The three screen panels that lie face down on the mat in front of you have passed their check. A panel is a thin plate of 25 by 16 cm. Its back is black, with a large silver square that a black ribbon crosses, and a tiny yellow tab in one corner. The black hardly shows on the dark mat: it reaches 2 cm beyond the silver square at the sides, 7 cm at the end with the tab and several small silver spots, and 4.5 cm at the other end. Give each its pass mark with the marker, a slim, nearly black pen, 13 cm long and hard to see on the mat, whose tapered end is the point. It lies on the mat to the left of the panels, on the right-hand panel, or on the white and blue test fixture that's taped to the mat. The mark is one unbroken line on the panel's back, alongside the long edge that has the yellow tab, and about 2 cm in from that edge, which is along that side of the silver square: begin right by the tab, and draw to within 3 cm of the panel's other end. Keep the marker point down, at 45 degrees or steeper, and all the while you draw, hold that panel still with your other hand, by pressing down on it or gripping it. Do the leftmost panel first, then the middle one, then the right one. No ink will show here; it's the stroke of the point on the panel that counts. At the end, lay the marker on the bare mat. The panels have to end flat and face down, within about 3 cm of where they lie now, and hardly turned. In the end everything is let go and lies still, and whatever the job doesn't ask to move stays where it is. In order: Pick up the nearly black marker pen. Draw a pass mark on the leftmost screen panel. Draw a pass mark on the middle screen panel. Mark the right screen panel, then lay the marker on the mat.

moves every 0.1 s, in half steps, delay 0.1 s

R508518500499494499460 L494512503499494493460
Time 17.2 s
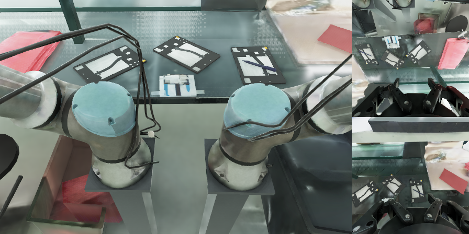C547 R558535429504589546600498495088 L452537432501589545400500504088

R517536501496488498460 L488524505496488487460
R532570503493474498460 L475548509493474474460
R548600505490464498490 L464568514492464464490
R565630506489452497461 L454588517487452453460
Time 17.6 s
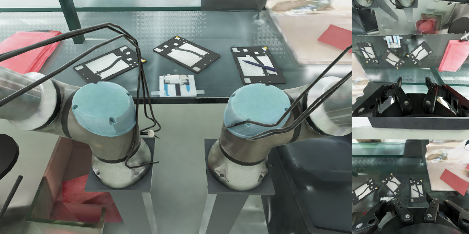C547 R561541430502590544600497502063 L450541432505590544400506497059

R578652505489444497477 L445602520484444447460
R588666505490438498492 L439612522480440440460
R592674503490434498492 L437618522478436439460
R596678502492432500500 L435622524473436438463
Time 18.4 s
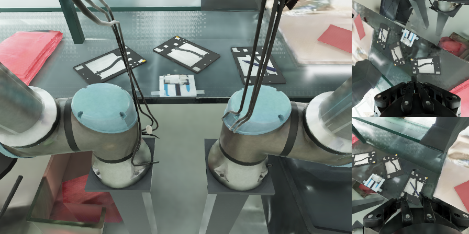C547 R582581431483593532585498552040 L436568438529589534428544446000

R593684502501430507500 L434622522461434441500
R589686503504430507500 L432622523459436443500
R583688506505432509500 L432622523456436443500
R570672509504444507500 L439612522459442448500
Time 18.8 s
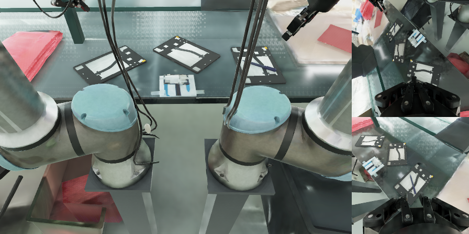C547 R593603432472593525566500575040 L429583440542586529458547422000

R556658511505456506500 L444600521461448454500
R535626512504472504500 L455580516468460464500
R518600511503484503500 L465562512473470473500
R508566509501492501500 L477540507482480484500
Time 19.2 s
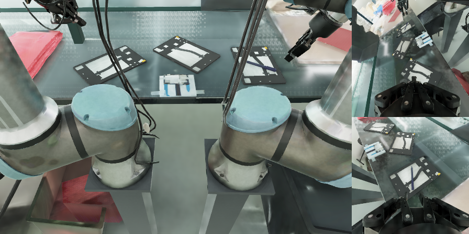C547 R599621433466592521552500585040 L422595443551582526483539410000

R503540506 L486524505489488488500
R501522501 L493512504495494494500
R500510500 L494506503
R500504500 L497502503
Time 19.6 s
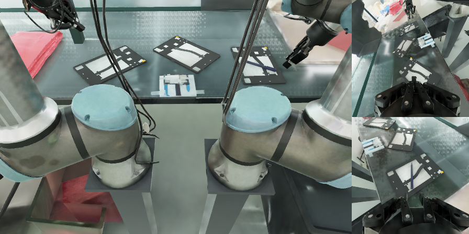C547 R600626434465591521551500586040 L421597443554581524489536407000

hold
hold
hold
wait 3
R487508506500500500482
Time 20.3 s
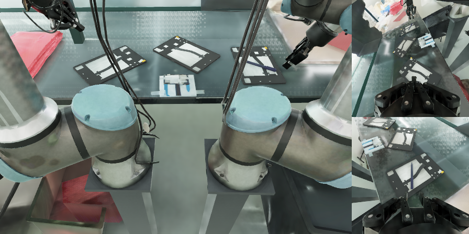C547 R599626433465591521551500586040 L421598443554581524489536407000

R474516516500500500482
R449534530500500500482
R427550542
R432552538500502500490
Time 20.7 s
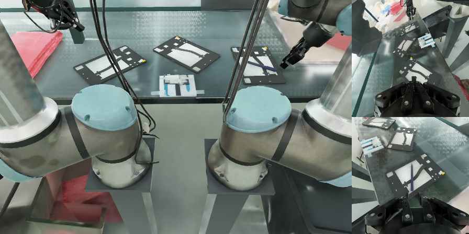C547 R596628436465591521551500586022 L421598443554581524489536407000

R445550531
R462540521
R477530513
R487520506
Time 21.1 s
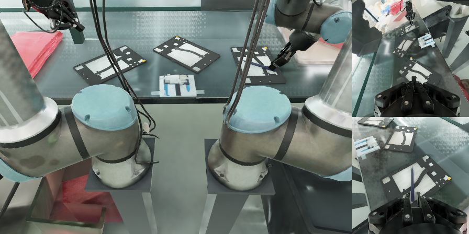C547 R589634439465591521552500586022 L421597443554581524489536407000

R493514504
R496510501
R497508500
R499506501
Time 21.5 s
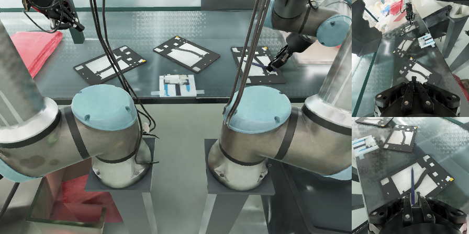C547 R588635440465591521552500586022 L421597443554581524489536407000

R499504501
hold
hold
hold
R500502500
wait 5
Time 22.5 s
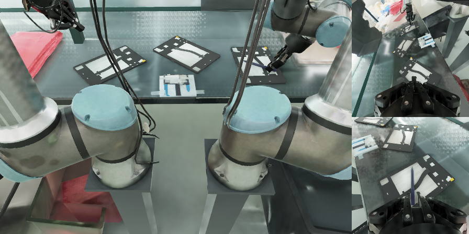C547 R588636440465591521552500585022 L421597443554581524489536407000

R500500497
R500496497
hold
R500498497
R500498497500500500478
R500498500500500500478
R500498500500500500478
hold
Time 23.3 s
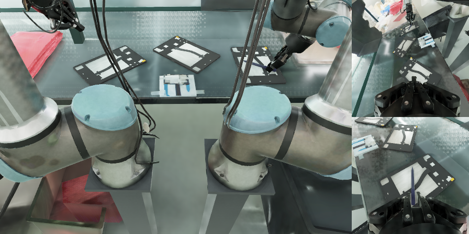C547 R588636440465591521552500585014 L421597443554581524489536407000

R500498500500498500486
R501498501500500500490
R501498501500500500490
R501498501500500500490
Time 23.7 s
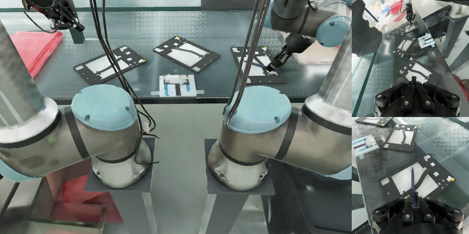C547 R588636440465591521552500586011 L421597443554581524489536407000

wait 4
R497482500 L497506500499498499500
R493462501 L497510500497496497500
R472430501 L493522501495494494500
R452402503499504501490 L489530502490490492500
R412388504484522512490 L486540505489488491500
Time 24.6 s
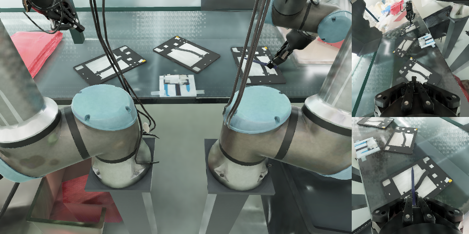C547 R587630440465591521552500586011 L420599443555580524491534407000

R382382504471542521490 L481544506486486488500
R350390504457558530490 L478548509486486488500
R330400503449570536490 L477550507485486486500
R316414505441574537490 L475550509485484486500
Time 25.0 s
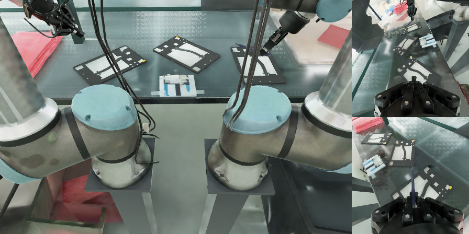C547 R572616441460590516565516574011 L418604444557579523497529404000

R307426504439576536490 L475552509485484486500
R302438504434576535490 L475552509485484486500
R297448505432576532490 L475552509484484488500
R294456505429574529490 L475552509484484488500
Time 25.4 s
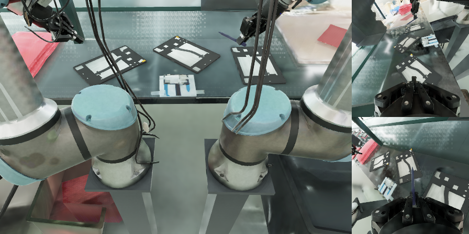C547 R549607442450586508580542543011 L416611445560577522505523403000

R293464504428574527490 L475552509482484486500
R290470503426572526490 L477554507482486486500
R290476503424572526490 L478554506482486486500
R290484503421570523490 L480556505482486486500
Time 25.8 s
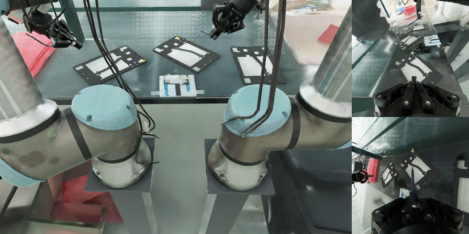C547 R524603443441581500581559502011 L413617446563575520512516402000

R290492503420568521490 L483556505482486486500
R290498503417566518490 L484556503482484486500
R290502503416564517490 L487556504482484486500
R290512503414560515490 L489558502484486488500
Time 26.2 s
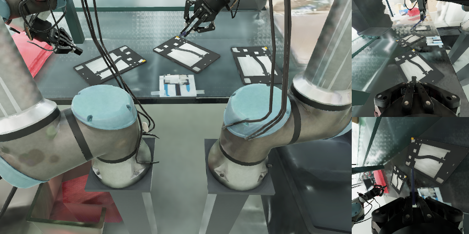C547 R499602444433574492570559460011 L411624447566573518519508402000

R290520503413558514490 L491558502485488489500
R313532502433544509490 L493552501488490492500
R337540502452530506490 L494548503493494495500
R378542499471516504490 L496536501494496497500
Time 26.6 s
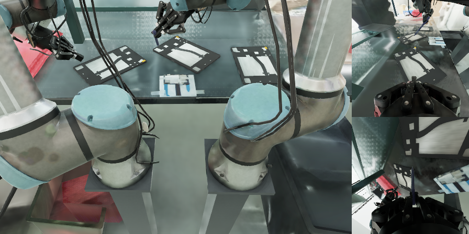C547 R475604444427566485555544429011 L410630447568571517523501403000

R414542500486508502490 L497528500
R445536499493504501490 L497518500
R469528498 L497512500
R483520499 L499508501
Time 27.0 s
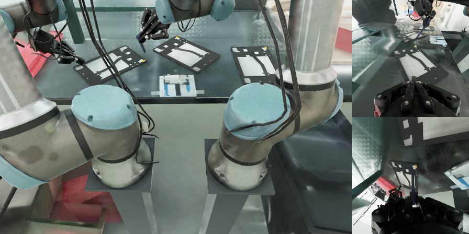C547 R465608445425564484552540425011 L410633447569571517524500403000

R493514498 L499504501
R496510498
R497508497
R500506497
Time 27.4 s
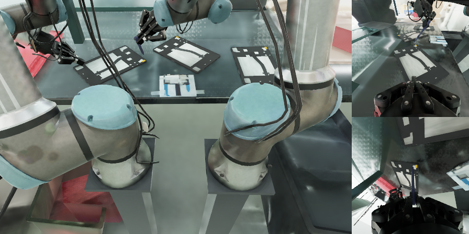C547 R464610445425564484551540424011 L410634447569571517524500403000

R500506497
R500504497
hold
hold
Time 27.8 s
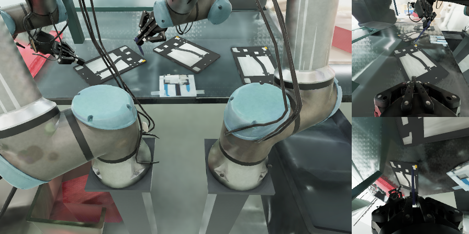C547 R464610444425565483552540424011 L410634447569571517524500403000

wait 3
L500502500
L500506500
L500510500
L500512500
L500510500
L501508499
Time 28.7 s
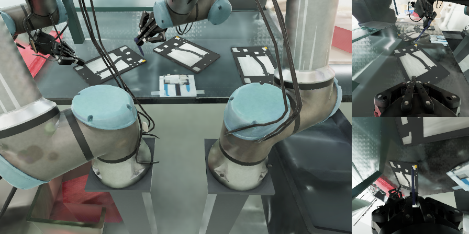C547 R464610444426565483552540424011 L410635447569571517524500403000

L500506497
L500506497
L500504497
L501504499
L501504499
L501504499
L501504499
L501504499
L501506499
L501506499
L501506499
L501506499
L501506499
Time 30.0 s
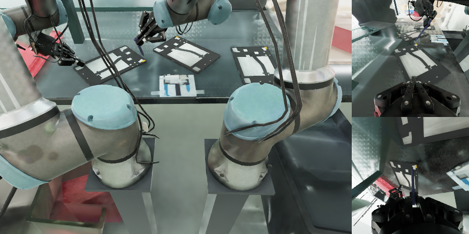C547 R464610444425565483552540424011 L410636447569570517525500403000

L500500500
R500504500
R499510499
R496514496
R495518494
R492520491
R491518490
R491514490
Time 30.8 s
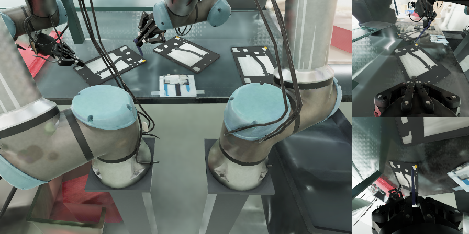C547 R464612444425564484551540424011 L410636447569570517525500403000

R492512491
R493510493
R497508494
R499506496
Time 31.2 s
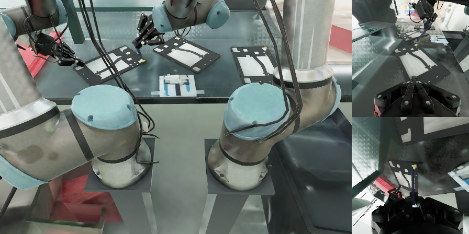C547 R463612443425564484551540424011 L410636447569570517525500403000

R499506496
R500504497
R500504497
hold
hold
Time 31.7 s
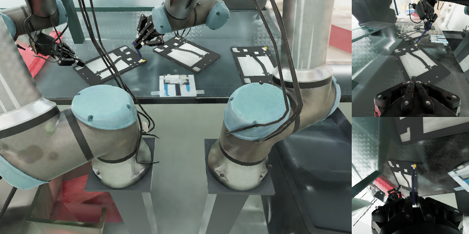C547 R463613443425565483551540424011 L410636447569570517524500403000

R499502499
R497504497
R497504497
R499504499
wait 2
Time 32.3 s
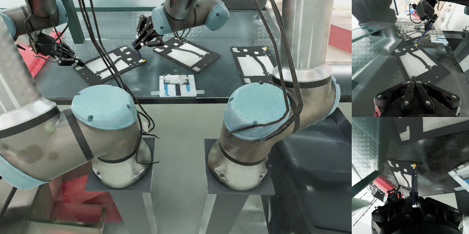C547 R462613442425564483551540424011 L410636447569570517524500403000

R493500495
R485500489
R465500473
R444498456
R426498442
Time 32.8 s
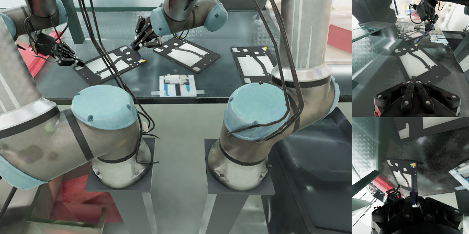C547 R460614440426565483552540424011 L410636447569570517524500403000

R414496432
R410496427
R408496424
R409496423
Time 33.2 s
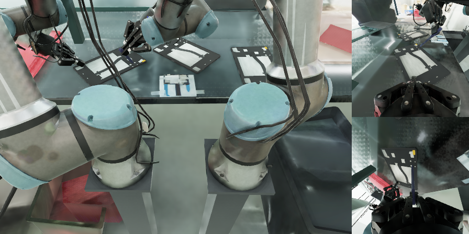C547 R449614432426565483552539424011 L410636447569570517524500403000

R409496423
R410498425
R410498425
R410498425
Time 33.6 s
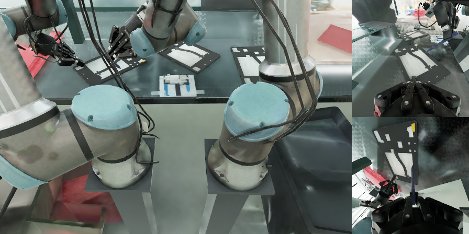C547 R438614423426565483552540424011 L410636447569570517524500403000

R410498425
R409500423
R409500423
R419500431
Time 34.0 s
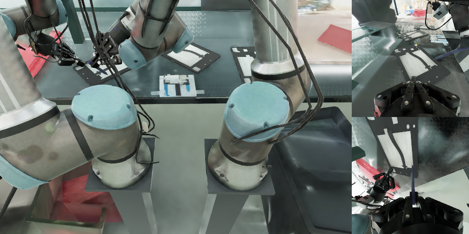C547 R428614414426565483552540424011 L410636447569570517524500403000

R427498437
R443498452
R458498465
R474498477
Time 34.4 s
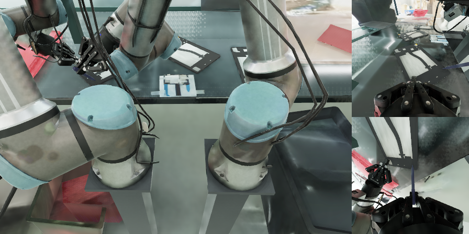C547 R419614406426565483552540424011 L410636447569570517524500403000

R484498488
R492498494
R496498498
hold
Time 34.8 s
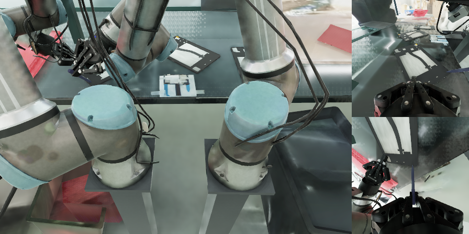C547 R418614405426565483552540424011 L410636447569570517524500403000

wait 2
R499488501 L500498500
R499480501
R511470512 L508486503
R521460524 L517474507
R550460552499496501490 L542462516
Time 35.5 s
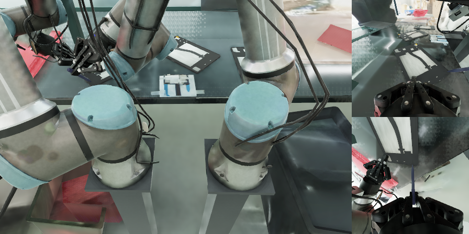C547 R418612406426565483552540424011 L410635447569571517524499403000

R572462577497494500490 L564456526500498500500
R601468606496490501490 L593456537
R621472625496486501490 L614460545501496499500
R634476640494484503490 L629466551
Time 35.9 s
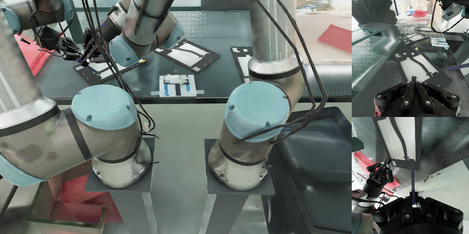C547 R427608415426565480554539425011 L418630451569571517525499403000

R643480646494482503490 L637472554501496499500
R647484651493482504490 L642478555
R648486652493482504490 L644482556501494499500
R649492651491482502490 L646488557
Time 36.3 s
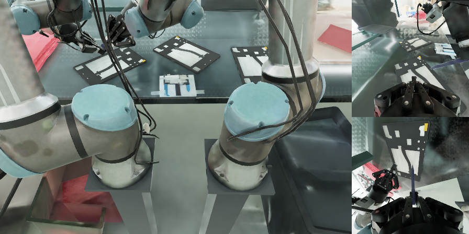C547 R444607433428564473560537429011 L434627458569570519527500404000

R649494651491482502490 L646490557
R651498652491482502490 L646494557501496499500
R651500652491482505490 L647498556500496497500
R651502652491482505490 L647506556
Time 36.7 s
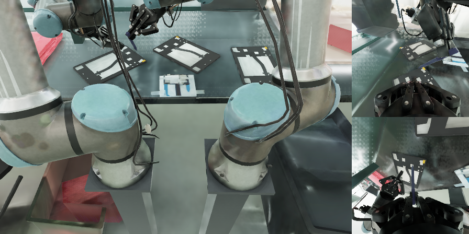C547 R462607452430563465565535432011 L452626465568570521528500404000

R651504649491482505490 L647510556499494499500
R651506649491484505490 L646516554
R651510649493486504490 L646522554
R636512636496490504490 L629528548
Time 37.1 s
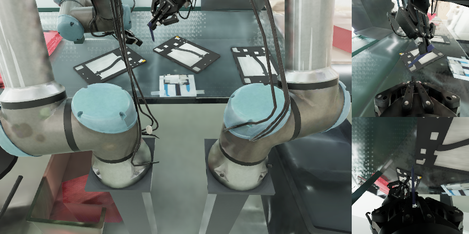C547 R479607470432560458569534436011 L469628472568570522530500405000

R623514621497494503490 L613534541
R594516593 L583534533
R573516569 L558532523
R549514545 L536526513
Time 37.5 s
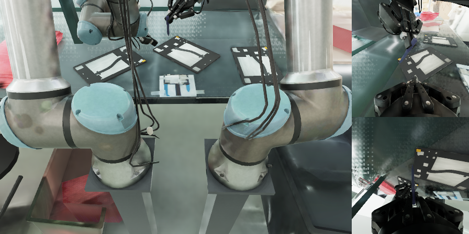C547 R493609484432559456570534437011 L481632476568570522531500405000

R531512529 L521520508
R518510516 L512512505
R511506509 L507508502
R507504505 L504504502
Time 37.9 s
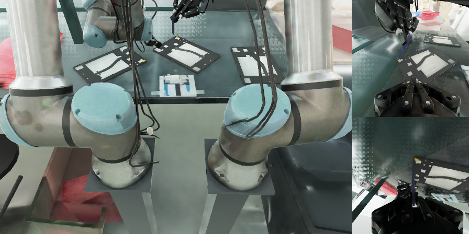C547 R496610488432559456570534437011 L484634477568570522531500405000

R504502502
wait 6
L500502500
L500506500
L500508500
L500510500
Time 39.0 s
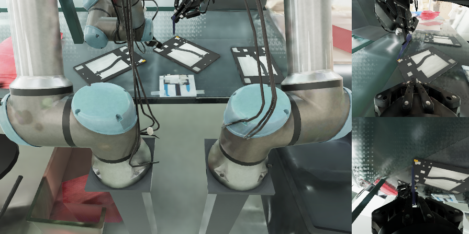C547 R497611488432559456570534437011 L484634477568570522531500405000

L500508500
L500506500
L500504500
hold
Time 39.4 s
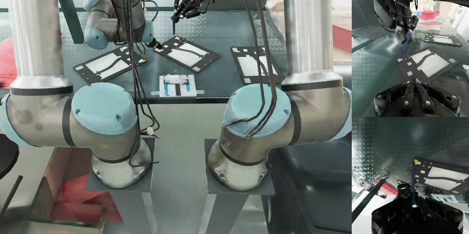C547 R497611488432559456570534437011 L484635477568570522531500405000

L500504500
hold
hold
hold
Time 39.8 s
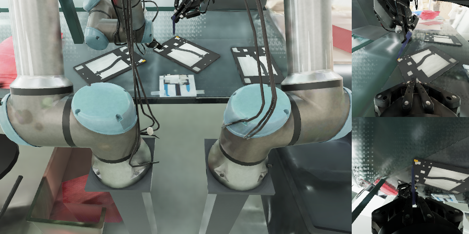C547 R497611488432559456570534437011 L484636477568570522531500405000

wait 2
L499504499
L499504499
L499504499
L499504499
L499504499
L499504499
L499504499
L499504499
L499504499
L499504499
R503504500 L499504499
R504508499 L499504499
R507512496 L499504499
R509516495 L499504499
R515516489 L499504499
R518516487 L499504499
R524512479 L499504499
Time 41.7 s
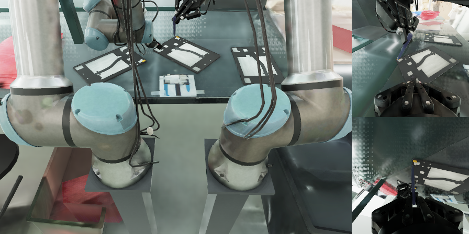C547 R498612487432559456570534437011 L484636478568569522531500405000

R530508473 L499504499
R542508460 L499504499
R552504450 L499504499
R563504438 L499504499
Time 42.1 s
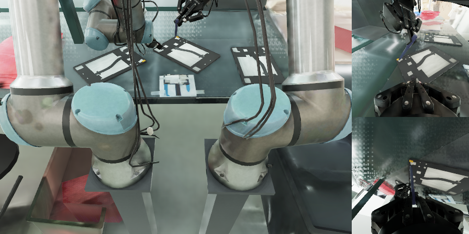C547 R501613484432558456570534437012 L484636478568569522531500405000

R572502430 L499504499
R578502425 L499504499
R579502421 L499504499
R581502419 L499504499
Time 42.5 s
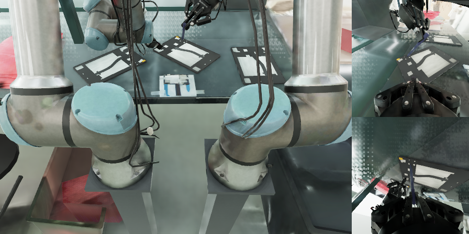C547 R509613476432558456570534437012 L484636478568569522531500405000

R581502419 L499504499
R581502419 L499504499
R582502418 L499504499
R582502418 L499504499
